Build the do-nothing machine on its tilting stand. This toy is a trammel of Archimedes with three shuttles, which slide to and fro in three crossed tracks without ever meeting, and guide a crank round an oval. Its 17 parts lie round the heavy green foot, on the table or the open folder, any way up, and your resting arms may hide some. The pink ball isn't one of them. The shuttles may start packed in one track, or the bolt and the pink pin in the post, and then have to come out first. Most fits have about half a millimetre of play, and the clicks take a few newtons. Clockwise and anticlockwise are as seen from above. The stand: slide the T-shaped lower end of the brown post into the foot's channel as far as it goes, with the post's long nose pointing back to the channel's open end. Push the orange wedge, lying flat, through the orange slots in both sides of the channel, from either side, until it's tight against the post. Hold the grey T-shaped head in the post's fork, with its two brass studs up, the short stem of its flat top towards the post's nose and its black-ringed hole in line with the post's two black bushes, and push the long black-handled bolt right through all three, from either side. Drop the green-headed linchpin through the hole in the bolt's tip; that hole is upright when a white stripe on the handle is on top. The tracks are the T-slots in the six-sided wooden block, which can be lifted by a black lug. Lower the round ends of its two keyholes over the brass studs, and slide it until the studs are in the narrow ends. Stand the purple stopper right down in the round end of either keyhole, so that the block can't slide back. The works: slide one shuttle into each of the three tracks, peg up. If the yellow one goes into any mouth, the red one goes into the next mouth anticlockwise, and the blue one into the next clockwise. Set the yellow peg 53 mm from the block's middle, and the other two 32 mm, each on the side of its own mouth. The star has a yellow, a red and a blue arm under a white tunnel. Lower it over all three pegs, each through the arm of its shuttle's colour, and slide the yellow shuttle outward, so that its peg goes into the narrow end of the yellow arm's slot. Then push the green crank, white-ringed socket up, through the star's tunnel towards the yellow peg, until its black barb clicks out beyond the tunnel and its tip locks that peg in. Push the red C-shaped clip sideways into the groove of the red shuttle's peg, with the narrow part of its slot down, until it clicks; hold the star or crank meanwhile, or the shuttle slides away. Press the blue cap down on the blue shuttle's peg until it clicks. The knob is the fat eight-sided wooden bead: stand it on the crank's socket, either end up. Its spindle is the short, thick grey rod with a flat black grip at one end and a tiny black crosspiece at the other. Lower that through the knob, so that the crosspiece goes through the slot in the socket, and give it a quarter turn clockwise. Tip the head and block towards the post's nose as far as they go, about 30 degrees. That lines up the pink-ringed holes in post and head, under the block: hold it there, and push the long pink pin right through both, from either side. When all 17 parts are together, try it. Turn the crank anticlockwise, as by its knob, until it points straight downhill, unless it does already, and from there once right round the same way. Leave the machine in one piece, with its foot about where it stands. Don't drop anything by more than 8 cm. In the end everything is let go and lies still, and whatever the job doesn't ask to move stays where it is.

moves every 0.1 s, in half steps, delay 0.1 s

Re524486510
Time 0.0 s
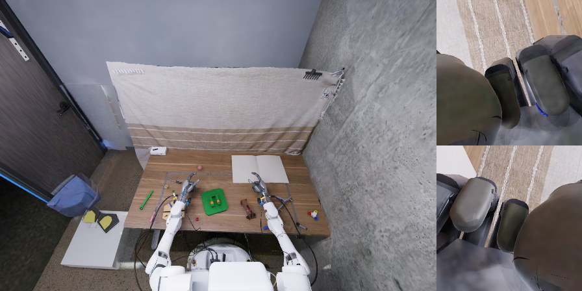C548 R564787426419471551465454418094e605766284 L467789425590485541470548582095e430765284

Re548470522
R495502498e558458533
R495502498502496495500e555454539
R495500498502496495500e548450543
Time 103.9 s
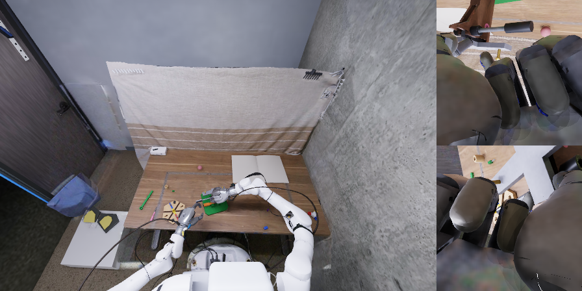C548 R500791391477585547595510528027e606730326 L476783361561570537460487591031e396729241

L476492524477492474500e511518483
L475494525474492473500
L476494527474492473500
L474496528477492474500
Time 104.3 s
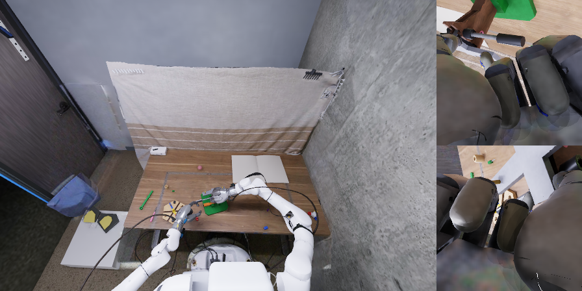C548 R500791391477585547595510528027e606730326 L473784365573563527456514589031e398732239

L474498528477492474500
L473502526475492475500
L473502526475492475500
L476502527475492475500
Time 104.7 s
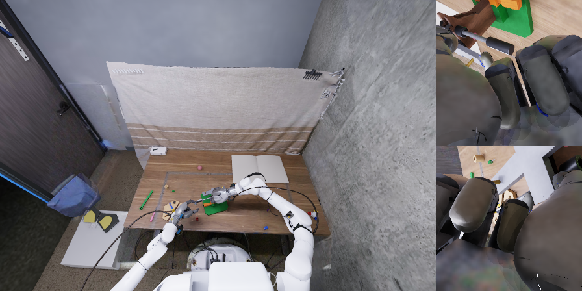C548 R500791390477585547595510528027e606730326 L469785368583552519457539581031e399736241

L476504527475492475500
L476506527475492475500
L473508526474490473500
L475510525474490473500
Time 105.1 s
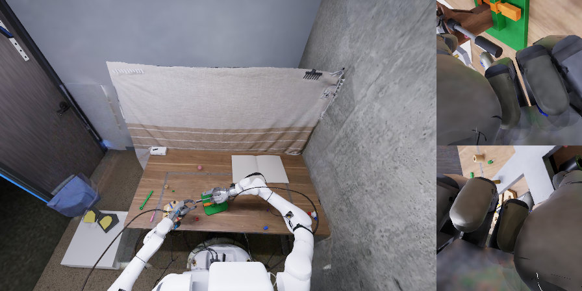C548 R500791390477585547595510528027e606730326 L464787372591539515462562569031e399739245

L476514524474492473500
L477516526474492473500
L476518527472492474500
L476520524472494474500
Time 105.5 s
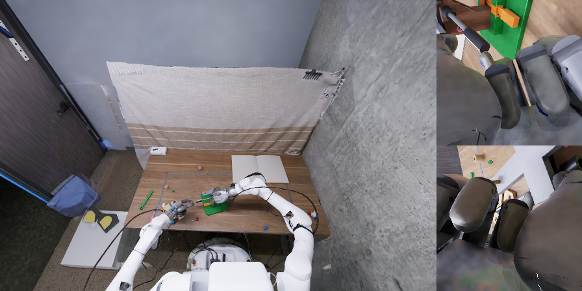C548 R500791390477585547595510528027e606730326 L460791376596523514473580553031e400742252

L476522524475492475500
L484522522477492478500
L496522518481494481500
L502512512490498490500
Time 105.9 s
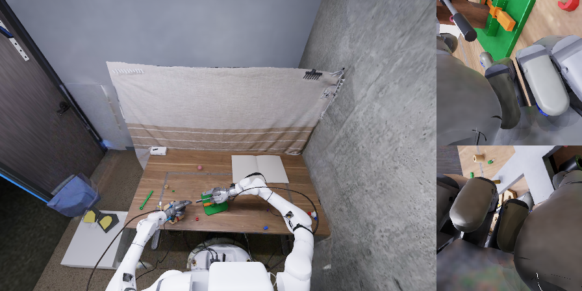C548 R500791390477585547595510528027e606730326 L457795380598510516485591538031e401744258

L509506509
L516500505
L517502502499500498500
L519500501
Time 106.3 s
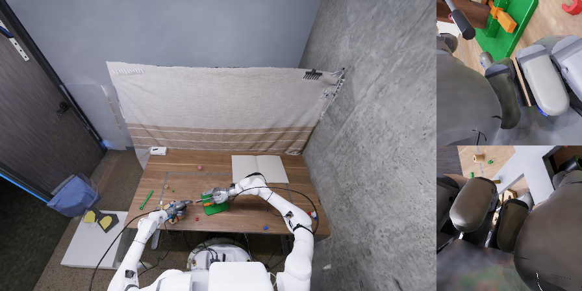C548 R500791390477585547595510528027e606730326 L459796381598508516486592537031e402746261

L517502502
L518500504499500498500
L513500502
L507498501
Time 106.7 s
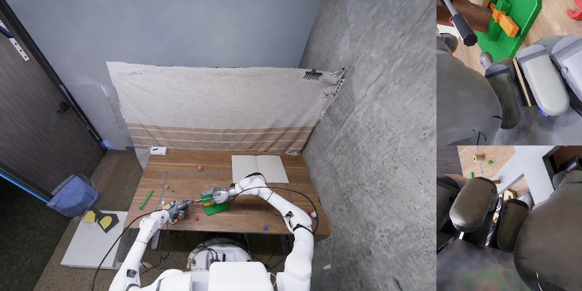C548 R500791390477585547595510528027e606730326 L462796381598508516487592536031e403747261

hold
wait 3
L511502503503502501500
L519504506505502502500
L516504505
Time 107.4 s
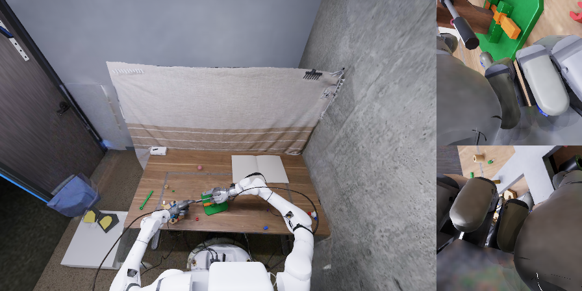C548 R500791390477585547595510528027e606730326 L464796382598508516487592538031e404747262

L514504501504502500500
L514502504
L515502503
L515502503503502501500
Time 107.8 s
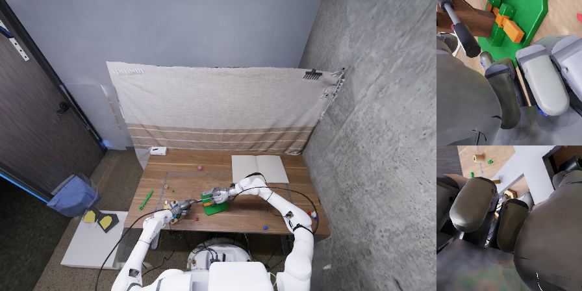C548 R500791390477585547595510528027e606730326 L467797383599507515487591540031e405749262

L514502504
L513500502
L505500502
hold
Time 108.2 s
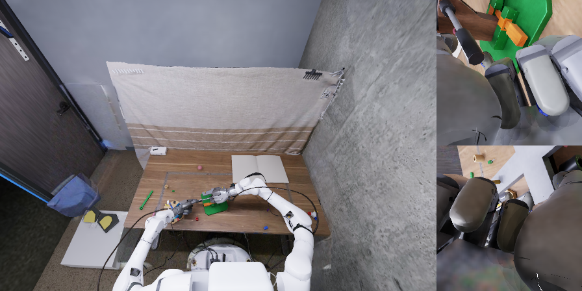C548 R500791390477585547595510528027e606730326 L469797383599507515487590541031e405750263

hold
hold
L498502501501500502468
L500500500500500500468
